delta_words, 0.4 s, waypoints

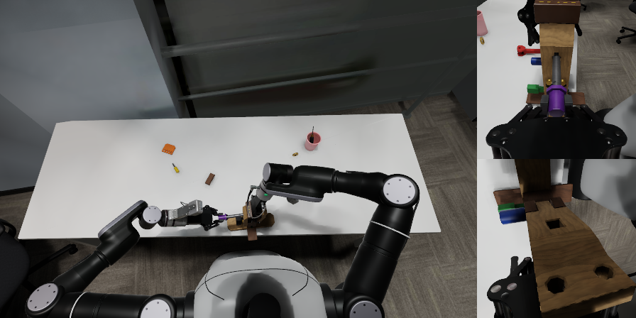R 27 992 245, -29 92 -26, 9 -25 -96, 20. L -90 991 229, 87 48 11, 13 0 -99, 17. Camera 1159, -2 90 43, 100 2 0

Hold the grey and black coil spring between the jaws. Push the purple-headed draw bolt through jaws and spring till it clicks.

R right 0 close 20 L right 5 tipaway 4 tipleft 1 close 17
